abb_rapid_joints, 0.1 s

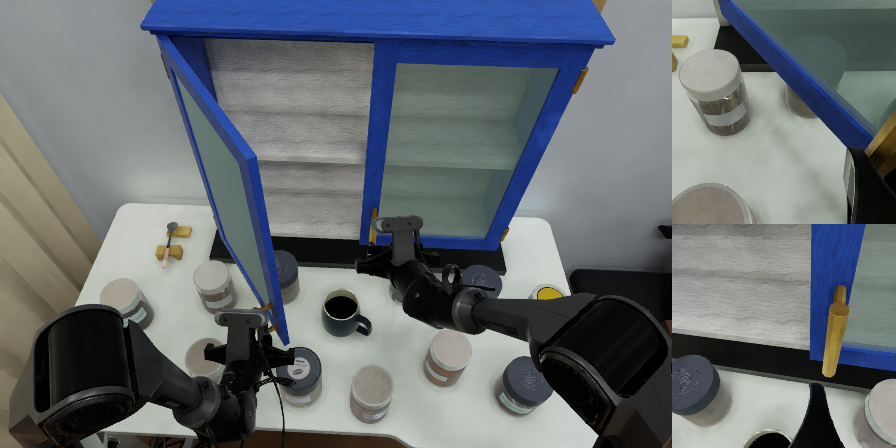R joints 38 106 -51 56 -26 -35, 405 -73 274, 82 21 -54, 20 -98 -8, 48. L joints -62 102 -20 -72 -55 16, 260 151 211, 84 -1 -55, -2 -100 0, 15. Camera -90 4 965, 62 2 -79, 4 -100 0
T_ROB_R: MoveAbsJ [37.8,106.1,-50.9,55.5,-25.5,-35.1], vmax, fine, tool0;
T_ROB_R: g_MoveTo 48.4;
T_ROB_L: MoveAbsJ [-62.1,102.4,-20.1,-72.3,-54.9,16.0], vmax, fine, tool0;
T_ROB_L: g_MoveTo 14.8;

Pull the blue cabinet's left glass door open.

T_ROB_R: MoveAbsJ [38.9,109.4,-52.8,57.6,-28.5,-37.1], vmax, fine, tool0;
T_ROB_R: g_MoveTo 47.2;
T_ROB_L: MoveAbsJ [-62.0,101.6,-18.0,-73.8,-55.7,14.6], vmax, fine, tool0;
T_ROB_L: g_MoveTo 7.7;
